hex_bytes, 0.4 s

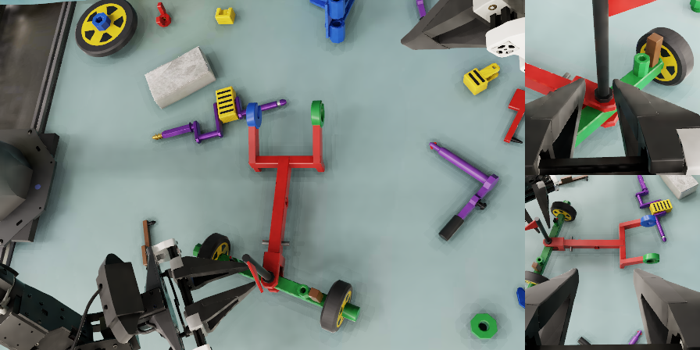R 27 317 244, -77 64 9, 12 0 99, 38. L -205 628 122, 88 30 36, 39 -2 -92, 19. Camera 707, -25 89 37, 96 27 0

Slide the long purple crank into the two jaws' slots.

8008008008008008006F87F87FF78F7F7809807B6F
